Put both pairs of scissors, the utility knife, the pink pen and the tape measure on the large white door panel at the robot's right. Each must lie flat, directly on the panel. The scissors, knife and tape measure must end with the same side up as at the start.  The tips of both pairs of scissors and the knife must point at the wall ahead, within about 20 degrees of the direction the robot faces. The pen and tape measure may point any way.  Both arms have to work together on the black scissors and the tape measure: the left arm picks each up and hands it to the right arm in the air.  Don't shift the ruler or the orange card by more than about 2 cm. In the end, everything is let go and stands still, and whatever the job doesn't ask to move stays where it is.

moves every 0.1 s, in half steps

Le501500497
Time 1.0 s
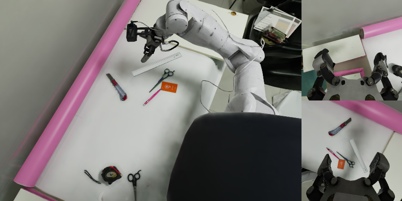C568 R486677385446584505503496600121e589653357 L381674209435559548560501580121e480681153

L501500497e500498493
L502498492e503494485
L505498488502502499500e505490476
L507496484503504498500e505486469
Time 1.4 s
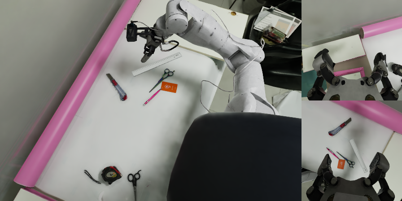C568 R486677385446584505503496600121e589653357 L382673208436559550562500579121e480680149

L508496477e507482461
L508494474501502497500e509476456
L511492475502504496500e509470451
L512488472502504496500e511466447
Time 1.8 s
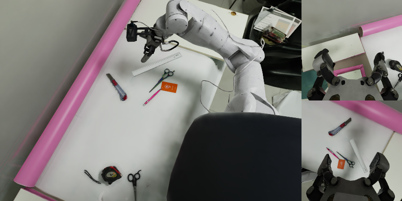C568 R486677385446584505503496600121e589653357 L384672204439559553564496577121e482674140

L515488470502504496500e512460445
L518484471504504495500e515454443
L520482475503504494500e514446444
L522478478502504492500e514436444
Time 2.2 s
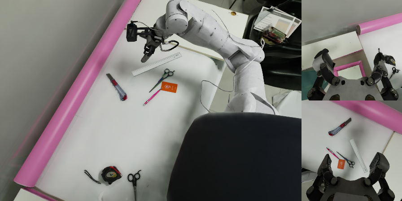C568 R486677385446584505503496600121e589653357 L388668200444559558566490574121e485664129

L525476483502504492500e513430446
L527474487502504492500e515424450
L530472492503504489500e513416455
L529470497502502487500e510408462
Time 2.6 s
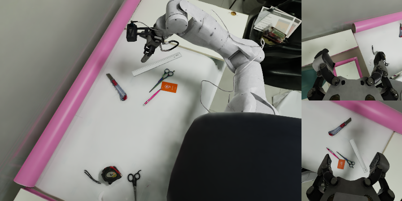C568 R486677385446584505503496600121e589653357 L394662198451561562568481571121e487648119

L530468504501502486500e508402470
L532470511501502486500e507398480
L530472520502500483500e505396488
L531476530501500481500e500392500
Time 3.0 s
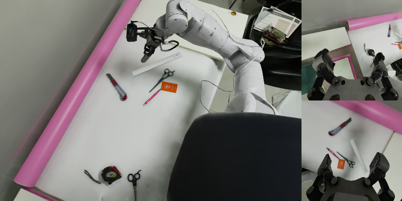C568 R486677385446584505503496600121e589653357 L401654202460564565565470570121e488627115

L530480536499500482500e497394511
L531484542500498479500e494392522
L530492547497496479500e492394535
L529498555497496479500e489398545
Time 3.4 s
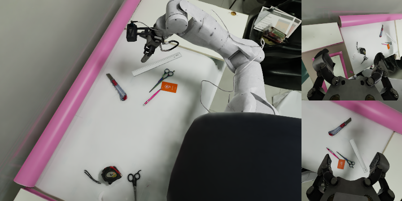C568 R486677385446584505503496600121e589653357 L407650212468569565558459571121e487605121

L531504561496494477500e486402556
L531514561493492476500e484408567
L531522565491492477500e481416576
L532532567491490477500e481424583
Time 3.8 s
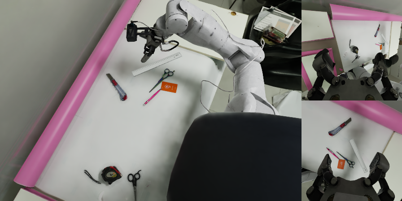C568 R486677385446584505503496600121e589653357 L413652226477575562545452575121e484587135

L532540567491488477500e480434590
L535550565490488478500e481444594
L536556562488486479500e481452599
L540564558486486480500e483462602
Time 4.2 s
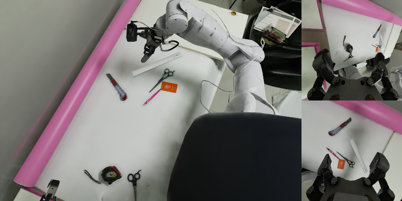C568 R486677385446584505503496600121e589653357 L420662240483582555528450582121e480576154

L542568552485486481500e483472602
L543574547485486481500e486482603
L546576543486488483500e487490602
L548578535484488484500e492496597
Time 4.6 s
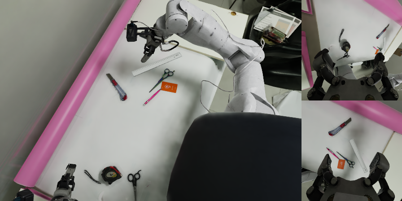C568 R486677385446584505503496600121e589653357 L429676249489588546512456589121e478572174

L547578528482486485500e494504594
L548578523481486488500e496508588
L548574519482488489500e499512582
L549570513484490488500e502514575
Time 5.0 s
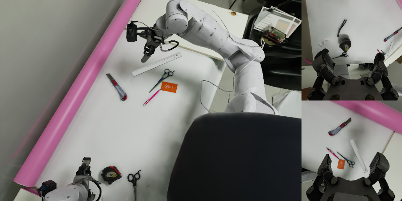C568 R486677385446584505503496600121e589653357 L438691254493594534498466594121e477573192

L546566508485492490500e503516570
L541560504487492494500e506516561
L539552500487492494500e507516552
L536546498487494494500e505516545
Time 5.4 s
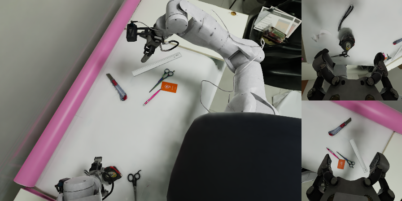C568 R486677385446584505503496600121e589653357 L446702255496597524490475596121e478576204

L530538499491494496500e506514538
L522528499492496498500e505512529
L520522498495498499500e505508520
L512514500e503506512
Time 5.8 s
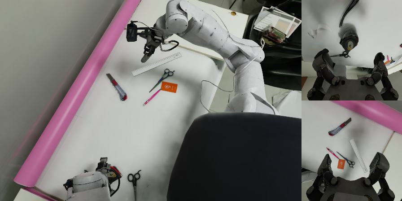C568 R486677385446584505503496600121e589653357 L450707255497598520487480597121e479579209

L506506499e500502504
hold
hold
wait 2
L501524502499502498474
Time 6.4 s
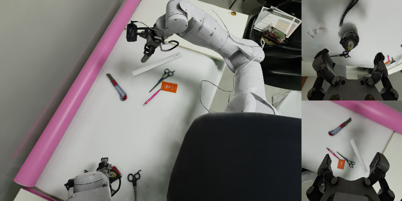C568 R486677385446584505503496600121e589653357 L451708255497598520487480597116e479579210

L500548504499504498474
L499534503498502501484
L499530503
L498534504e474526499
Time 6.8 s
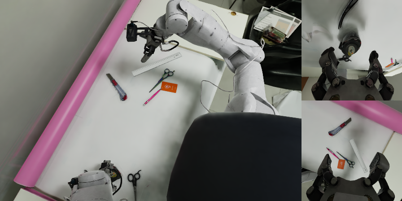C568 R486677385446584505503496600121e589653357 L451716255497598519489481597096e476584213

L501536502e470530496
L501520502
L499516503502502499500
L498516504
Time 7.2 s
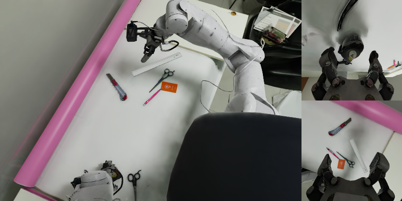C568 R486677385446584505503496600121e589653357 L451721256498598519489480597096e472588213

L497516499
L497516499
L497516502
L497514502
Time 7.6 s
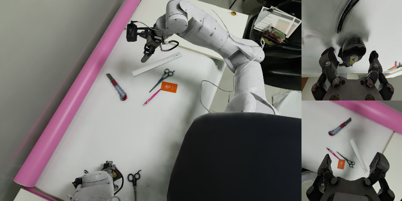C568 R486677385446584505503496600121e589653357 L451724255498598520489480597096e471591213

L497514502e485514495
L497508499e486510492
hold
hold
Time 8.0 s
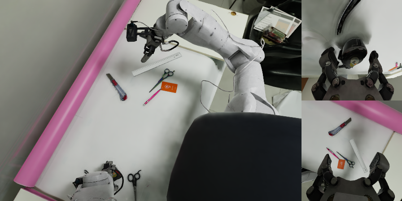C568 R486677385446584505503496600121e589653357 L451725255497598520489480597096e469592212

hold
hold
L498500501500500500460
L498500501500500500460
L498500501500500500460
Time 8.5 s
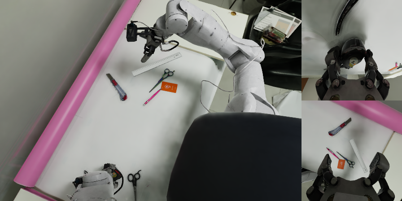C568 R486677385446584505503496600121e589653357 L451725256497598520489480597069e469592212

L499502498500500500460
L499502498500500500460
L499500498498500501460
L499500498
L499500498
L500500500
L500500500
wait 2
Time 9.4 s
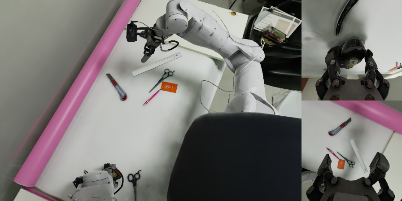C568 R486677385446584505503496600121e589653357 L451725256497598519489480597069e470591212

R499502482499494503474 L502474499
R501504465498490504474 L502448499
R500506452496486505484e528486496 L506430515506508499490
R500508449494484506500e529486495 L513426522508514498490
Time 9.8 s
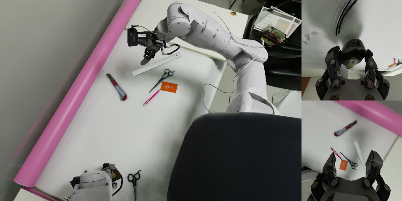C568 R486677378442582499496499600095e592653356 L452716256499598520492480598069e473585209

R505510458498488504500 L514434520508514498490
R501510446496486505500 L522444529512522497490
R500508433493480508500e517514490 L530450536515532498490
R500508428493478508500e522508490 L535460540517534497490
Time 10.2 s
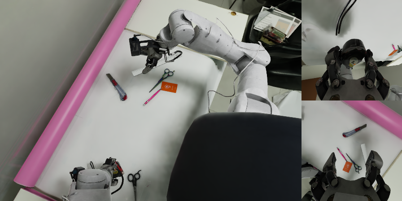C568 R486678366439578489484501599095e595656354 L457706261505596527510472596069e476580206

R504512431494480506500 L535468540516534495490
R500510428493480508500 L536476539514534496490
R500508428493480508500 L532476544517534497490
R500506428493480508500e518502492 L534480543516534495490
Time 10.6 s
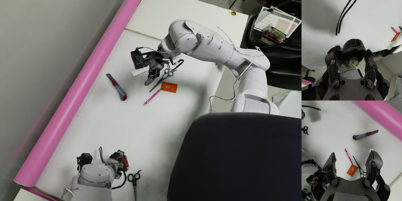C568 R486680352437574476469504595095e597660351 L464701268516593535533462587069e476579205

R498506429493480508500e519494493 L535482540516534495490
R504512431495480507500 L535484540516534495490
R503510429493480508500 L535484540516534495490
R501508430493480508500e508506493 L535484540516534495490
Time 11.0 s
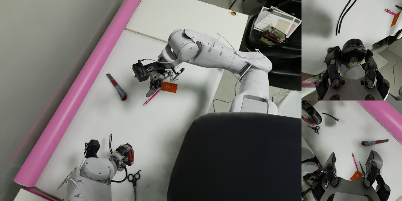C568 R485681338436568464456506589095e599662350 L471699275528588539551452571069e474582206

R500508428493478508500e507502496 L536484539514534496490
R504510426492478507500 L533486537512530497490
R502510427492480507500 L528488532512526497490
R502508427493480508500 L521490525511520498490
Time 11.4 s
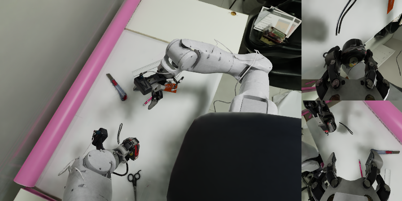C568 R486683323439563451442507581095e600663349 L476697281537584539564446555069e473584209

R500506428493478508500 L515490519508514498490
R500506428493478508500 L509492511503508498490
R501508430494480510500 L504496507
R501506435493482508500 L503496505
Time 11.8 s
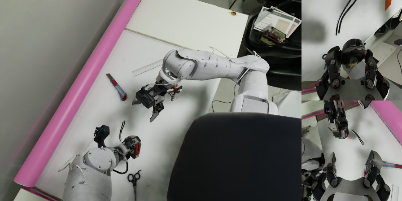C568 R486684309443556440430506572095e598665348 L478696282540583539565444551069e473585209

R502504443494484506500 L503496505
R500502456497486506500 L503496505
R499500475498492504500 L503496505
R500500479499494503500 L502496503
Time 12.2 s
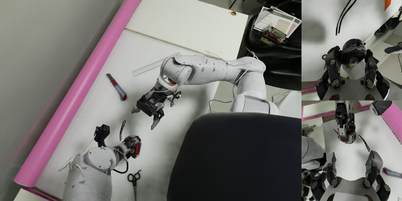C568 R486685301446553434425505566095e596667348 L478696283540583539566444551069e473585210

R500500477498494504500
R500500477498494504500
R501500481499494503500
R500498484
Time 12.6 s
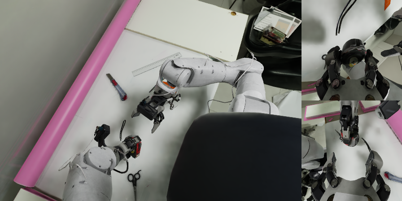C568 R486685298448552432422505563095e595669348 L478696283540583539566444551069e473585210

R498498485498496501500
R499500487497496502500
R499500487
R500500488499496503500
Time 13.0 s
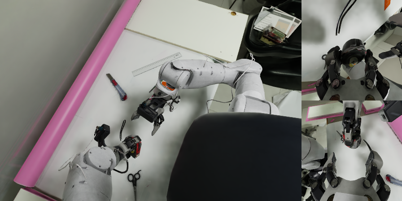C568 R486685295449550430421505561095e595670347 L478696283540583539566444551069e473585210

R500500493
hold
hold
hold
R483512480499498498500
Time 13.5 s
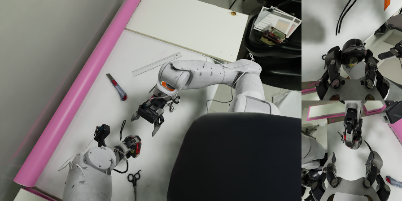C568 R485686294450550429420504560095e593671347 L478696283540583539566444551069e473585210

R470526460496494498500
R469528455497494499500
R472522463
R477518469499498498500
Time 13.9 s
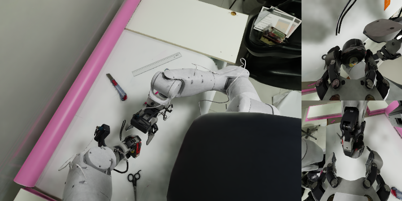C568 R480691286452550427418506557095e585678345 L478696283540583539566444551069e473585210

R488510484
R490508487
R489510485
R491510484
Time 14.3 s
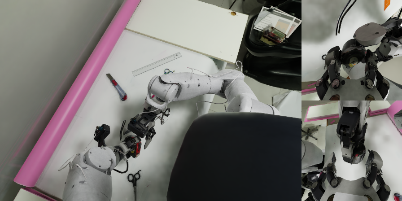C568 R478693282453549427418506557095e582681343 L478696283540583539566444551069e473585210

R491508489
R492508491
R495508491e495498503
R496508493e495496503
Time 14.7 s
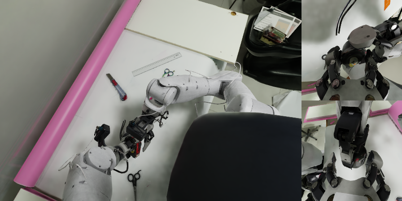C568 R476695280453549427418506557095e581682342 L478696283540583539566444551069e473585210

R494508494
R493504492
R497502495
hold
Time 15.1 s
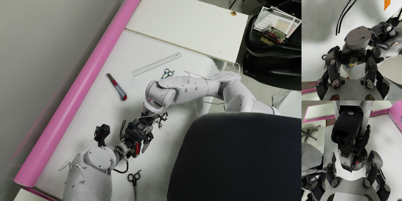C568 R475695279453549427418506557095e580683342 L478696283540583539566444551069e473585210

hold
hold
R500502500500500500460
R500502500500500500460
R500500500500498500460
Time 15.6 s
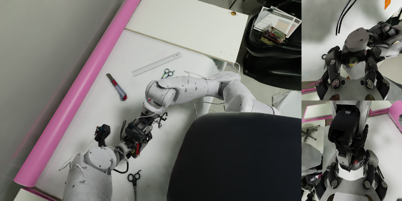C568 R475695280453550427418506557075e580683342 L478696283540583539566444551069e473585210

R502500499497498499460
R502500499497498499460
R501500497500500500460
hold
